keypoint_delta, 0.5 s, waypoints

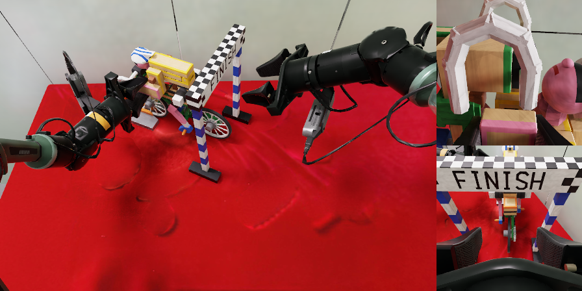R 59 445 410, -74 57 35, 42 0 91, 67. L -195 525 485, 55 12 83, 5 -99 10, 32. Camera 693, -3 85 52, 100 4 0

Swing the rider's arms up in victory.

R500500501498499494502499503 L475500510496504503496495504
